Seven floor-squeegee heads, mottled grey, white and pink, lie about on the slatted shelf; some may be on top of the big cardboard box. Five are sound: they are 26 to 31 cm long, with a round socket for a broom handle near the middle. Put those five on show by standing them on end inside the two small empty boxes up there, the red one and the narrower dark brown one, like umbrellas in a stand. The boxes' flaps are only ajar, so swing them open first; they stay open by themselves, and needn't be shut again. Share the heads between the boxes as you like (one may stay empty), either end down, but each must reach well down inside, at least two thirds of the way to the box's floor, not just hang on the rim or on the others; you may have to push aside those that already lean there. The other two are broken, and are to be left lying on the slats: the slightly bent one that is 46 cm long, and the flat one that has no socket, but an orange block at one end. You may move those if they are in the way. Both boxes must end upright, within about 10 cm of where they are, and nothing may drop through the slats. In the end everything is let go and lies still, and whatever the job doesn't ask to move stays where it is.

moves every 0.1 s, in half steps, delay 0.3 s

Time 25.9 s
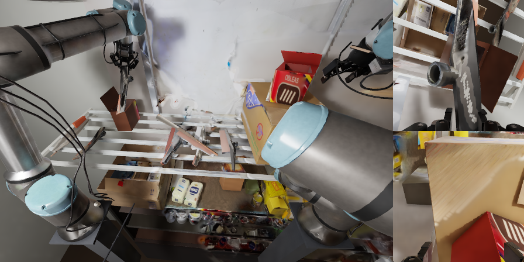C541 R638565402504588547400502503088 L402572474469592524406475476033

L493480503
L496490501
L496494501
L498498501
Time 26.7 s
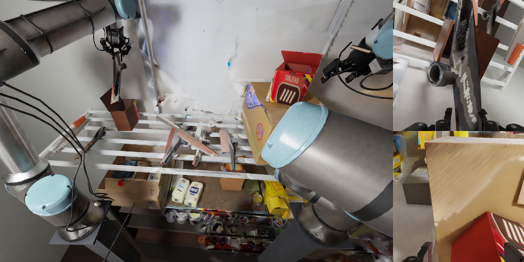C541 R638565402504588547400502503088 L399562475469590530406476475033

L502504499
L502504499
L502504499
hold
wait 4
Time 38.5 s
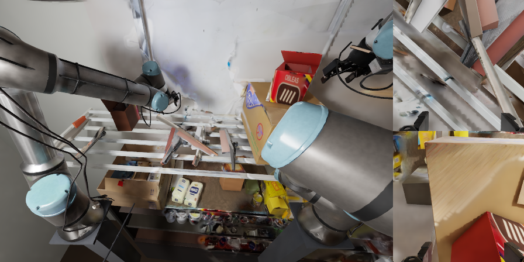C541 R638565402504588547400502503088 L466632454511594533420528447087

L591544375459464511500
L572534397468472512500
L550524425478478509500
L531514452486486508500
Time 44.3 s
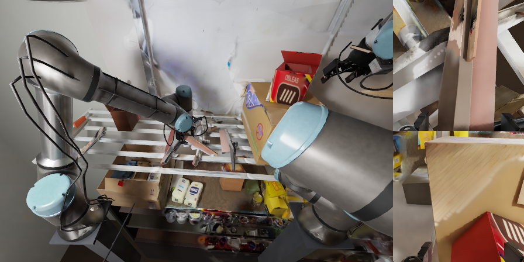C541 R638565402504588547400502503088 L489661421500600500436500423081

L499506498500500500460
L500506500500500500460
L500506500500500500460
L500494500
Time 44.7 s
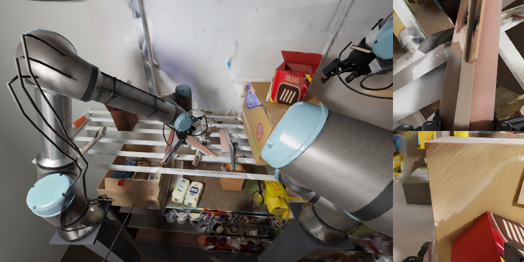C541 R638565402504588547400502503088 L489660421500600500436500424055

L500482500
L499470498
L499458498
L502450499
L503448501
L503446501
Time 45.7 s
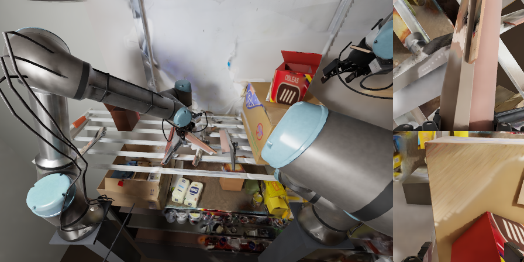C541 R638565402504588547400502503088 L489653420500600500436500424055

L501492502
L501494502
L500496500
hold
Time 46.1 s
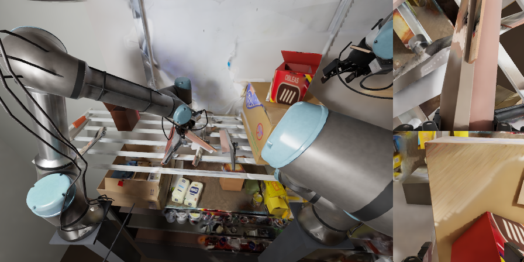C541 R638565402504588547400502503088 L489651420500600500436500424055

hold
hold
hold
hold
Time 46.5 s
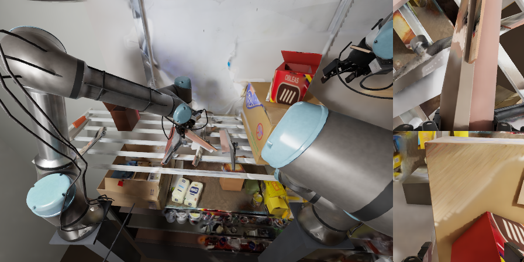C541 R638565402504588547400502503088 L489650421500600500435500424055

L496504501
L484504504500506500490
L468504510500514500490
L446504517500524500490
L425504523500534500490
L404504524498542501490
L386504527498550501490
L371506526498556501490
L361508524498562501490
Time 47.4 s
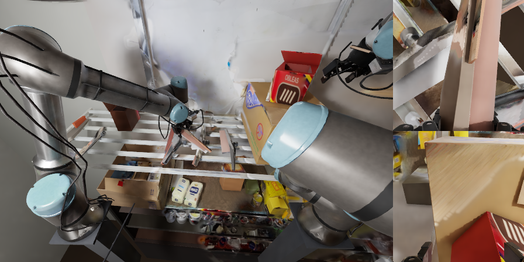C541 R638565402504588547400502503088 L482651423500600500428500431055

L353508518497564499490
L349510514497566499490
L349510509497568499490
L351510504497566499490
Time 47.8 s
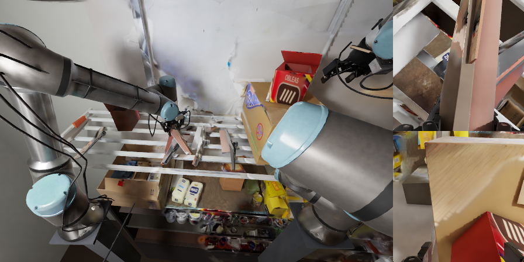C541 R638565402504588547400502503088 L466651426500600499413499450055

L358510499497564499490
L369510495497560499490
L383510492497554499490
L399508490499548498490
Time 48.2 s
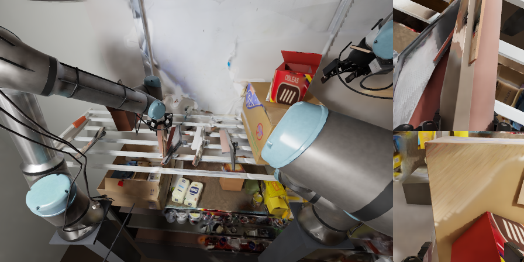C541 R638565402504588547400502503088 L448652427500600498403499476055

L418506489499538498490
L441504491499528498490
L461504494499518498490
L477502496500510500490
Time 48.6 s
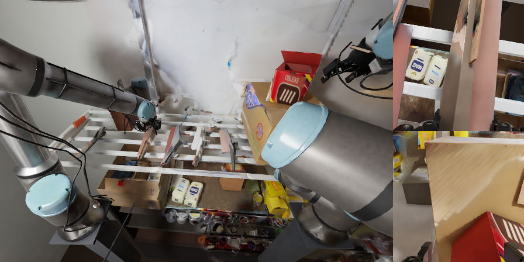C541 R638565402504588547400502503088 L434654426500600497400500498055

L489502498
L496500500
hold
hold
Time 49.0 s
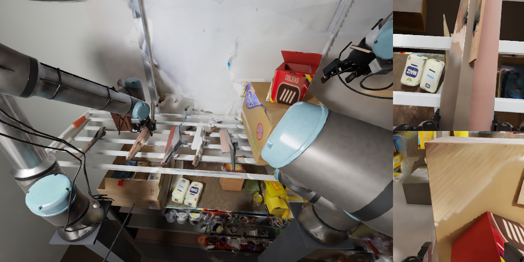C541 R638565402504588547400502503088 L430654426500600497400500505055

hold
L500510504
L500518506
L500524511
L500530511
L500530511
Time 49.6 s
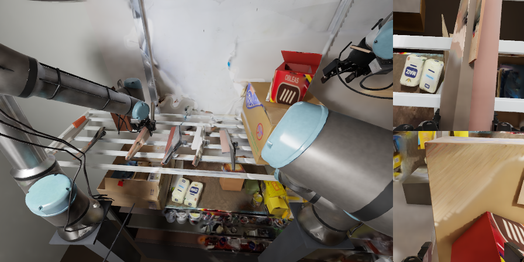C541 R638565402504588547400502503088 L429654426500600497400500506055

L500528511
L500526511
L500524511
L501522508
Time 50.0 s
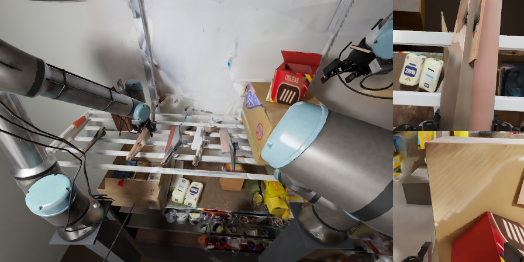C541 R638565402504588547400502503088 L429657427500600497400500506055

L501520508
L501518508
L501516508
L501514508
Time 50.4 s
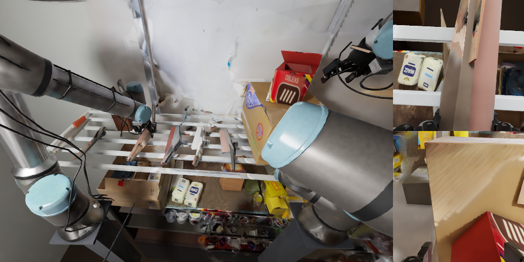C541 R638565402504588547400502503088 L429660428500600497400500506055

L500512506
L502510506
L502510506
L502510506
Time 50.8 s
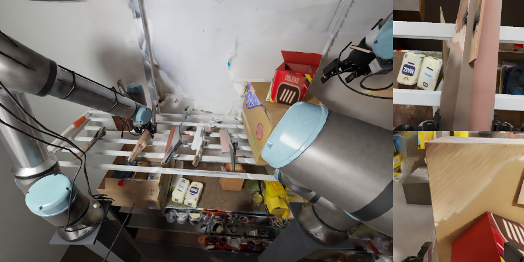C541 R638565402504588547400502503088 L429662429500600497400500506055

L502508506
L502508506
L502508506
L501508504
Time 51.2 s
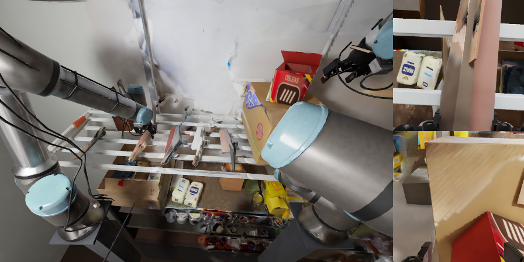C541 R638565402504588547400502503088 L429663429500600497400500506055

L501508504
L500508504
L500510504
L500510504
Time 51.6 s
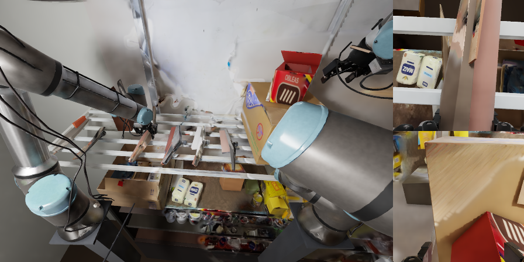C541 R638565402504588547400502503088 L429664430500600497400500506055

L501508504
L501506504
L501504504
hold
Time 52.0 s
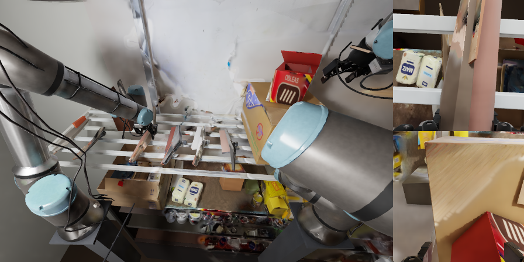C541 R638565402504588547400502503088 L429665430500600497400500506055

hold
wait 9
L503498503500500500532
L503498501500500500532
L503498501500500500532
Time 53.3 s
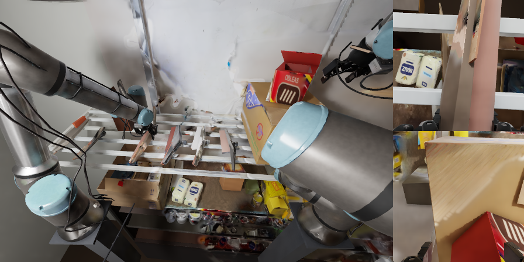C541 R638565402504588547400502503088 L429665430499600497400500506055

L503498503500500500532
L501498502500500500529
L500498500500500500513
hold
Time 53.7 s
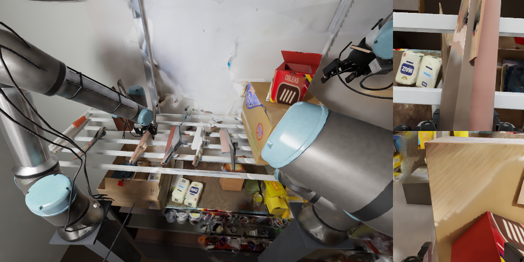C541 R638565402504588547400502503088 L429665430499600497400500506066

hold
L500488500
L500476500
L501464502
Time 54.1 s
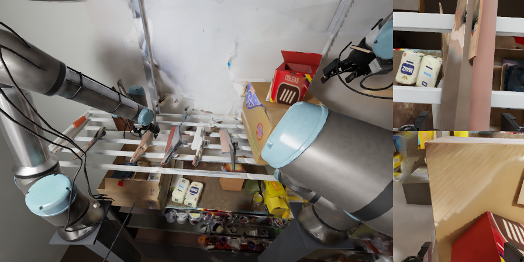C541 R638565402504588547400502503088 L429665430499600497400500506087

L501456502
L501452502
L500450500
L500450500
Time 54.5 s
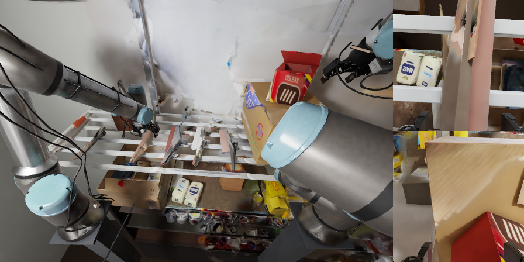C541 R638565402504588547400502503088 L429662430499600497400500506087

L500450500
L500460500
L500472500
L500482500
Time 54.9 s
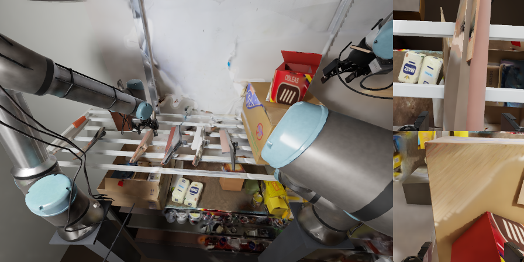C541 R638565402504588547400502503088 L429657430499600497400500506087

L500490500
L500494500
hold
hold
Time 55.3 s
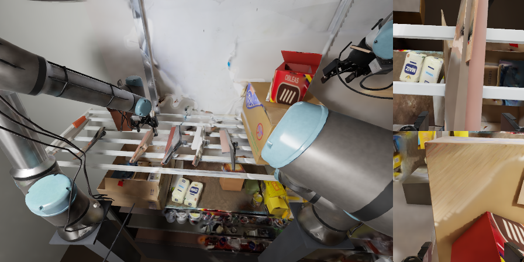C541 R638565402504588547400502503088 L429653430499600497400500506087

hold
hold
hold
L484502502497500499500
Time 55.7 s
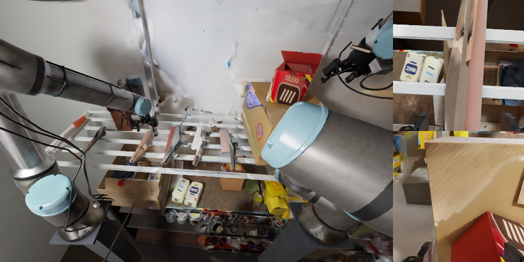C541 R638565402504588547400502503088 L429652430499600497400500506087

L441502503494500496500
L377502505489498494500
L310502496485498489500
L253500482481496484500
L293500480485498484500
L274498459486496480500
L271496441487496477500
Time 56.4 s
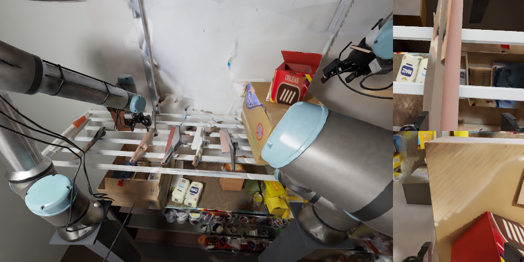C541 R638565402504588547400502503088 L413653431503600492400503505087

L267496425490496474500
L288494419492496475500
L334496427494496479500
L391496446496496484500
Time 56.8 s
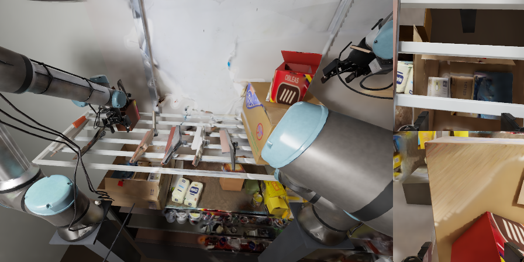C541 R638565402504588547400502503088 L385652427511598486401512503087

L437498464498498490500
L467500481
L485500489
L493500494
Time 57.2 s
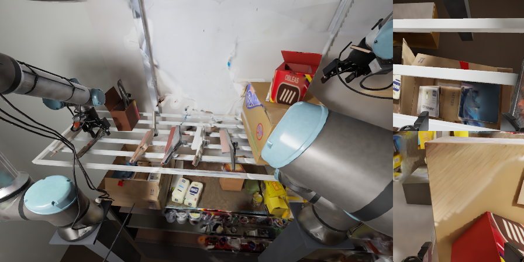C541 R638565402504588547400502503088 L367652419519597485402519502087

L499500496
hold
hold
L494500517
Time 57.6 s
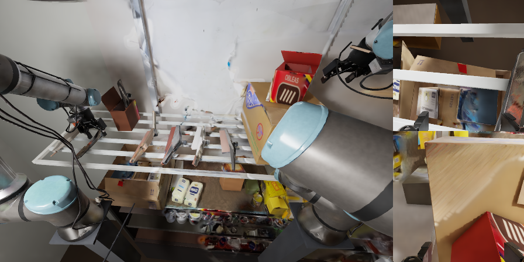C541 R638565402504588547400502503088 L364651418521597485402521501087

L476498565498498501500
L450500625497496503500
L425506673495494504500
L410512689493494505500
L416516666495496504500
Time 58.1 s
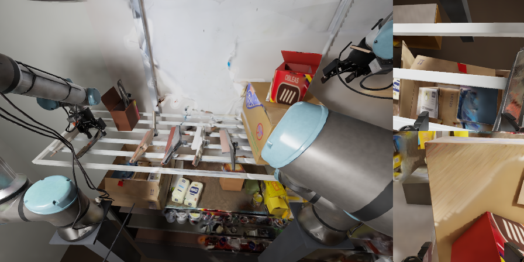C541 R638565402504588547400502503088 L363651422521596484402521501087

L438516616
L461512571
L478508538
L490504519
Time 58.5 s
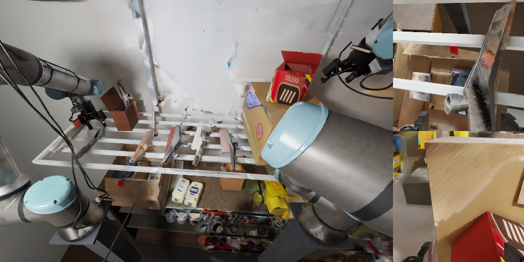C541 R638565402504588547400502503088 L353652442520596482402520498087

L495502510
L498502505
hold
hold
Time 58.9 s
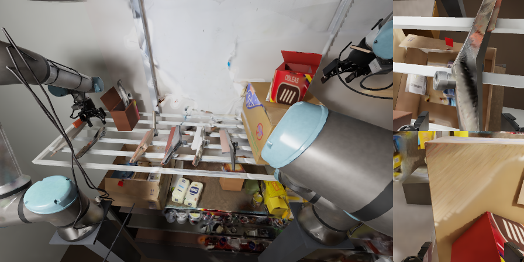C541 R638565402504588547400502503088 L351653447519596482402519498087

hold
hold
L503508497499500498479
L503516497499500498479
L503522497500500500479
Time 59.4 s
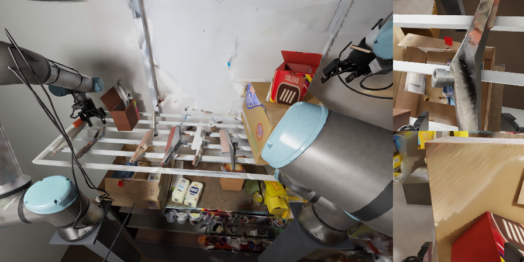C541 R638565402504588547400502503088 L350653447519596482402519498087

L503526497
L503526497500500500491
L503524497
L503524497
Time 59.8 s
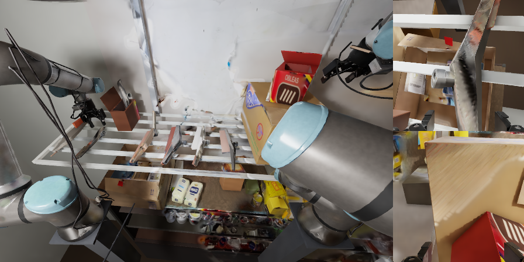C541 R638565402504588547400502503088 L350655447519596482402519498070

L501522497
L502520499
L502518499
L502516499
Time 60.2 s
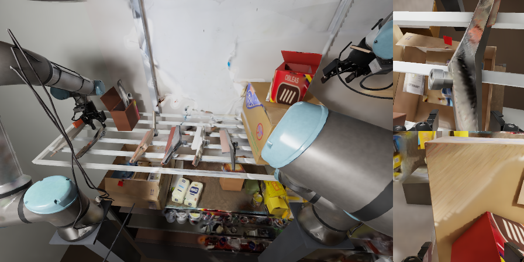C541 R638565402504588547400502503088 L351658447519596482402519498066

L502514499
L502512499
L502512499
L502512499
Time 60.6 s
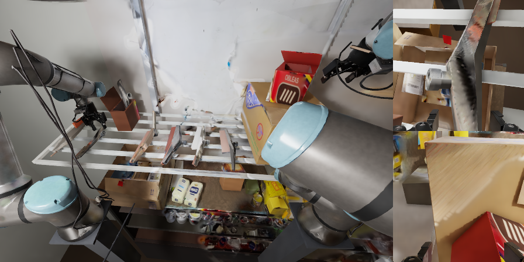C541 R638565402504588547400502503088 L351660447519596482402519498066

L502510499
L504510499
L504510499
L504510499
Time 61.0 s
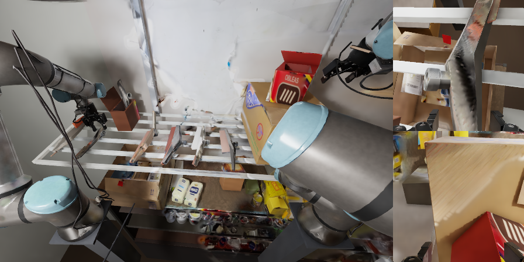C541 R638565402504588547400502503088 L351661446519596482402519498066

L502510499
L502510499
L502510499
L502510499
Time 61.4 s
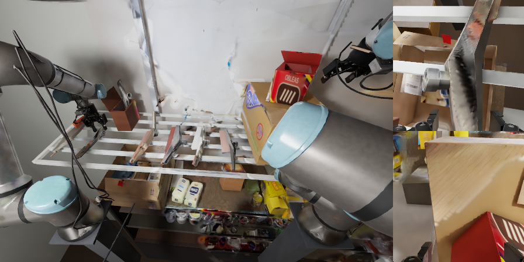C541 R638565402504588547400502503088 L351662446519596482402519498066

L502508499
L502506499
L502504499
hold
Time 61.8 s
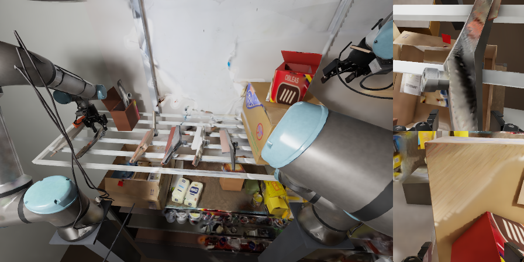C541 R638565402504588547400502503088 L351663446519596482402519498066

hold
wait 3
L500500500498500501460
L500500500498500501460
L500500500498500501460
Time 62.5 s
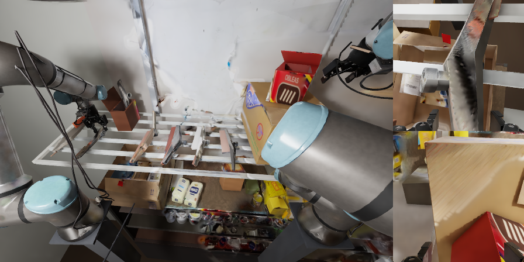C541 R638565402504588547400502503088 L351664446519596482402519498066

hold
L498498501500500500460
L498498501500500500460
L498498501500500500460
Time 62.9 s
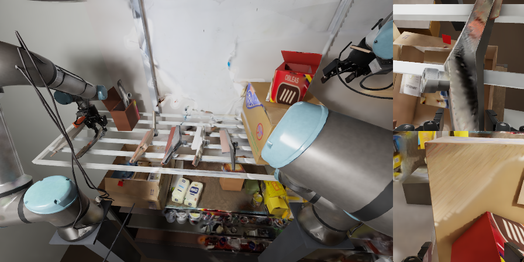C541 R638565402504588547400502503088 L351664446519596481402519498047

L498498501500500500460
hold
hold
L500488500
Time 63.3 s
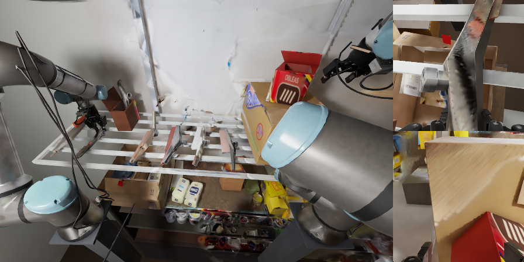C541 R638565402504588547400502503088 L351664446519596481402519498041

L500476500
L500464500
L500454500
L500452500
L500462500
L500474500
L500484500
